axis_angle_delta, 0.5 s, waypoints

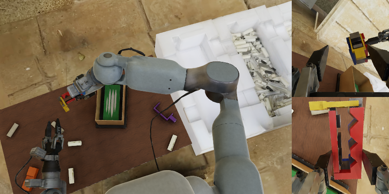R 523 158 370, 16 51 -84, 91 26 33, 41. L 428 269 378, 97 -24 2, -19 -72 66, 59. Camera 98 -5 1447, 29 -9 -95, -29 -96 0

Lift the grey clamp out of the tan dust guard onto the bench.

right position: 0.3 1.7 1.1; rotation: 0.65 0.28 -0.70 8.9; gripper: 0.0
left position: 1.8 -2.6 0.1; rotation: -0.87 -0.37 0.32 6.9; gripper: 5.8
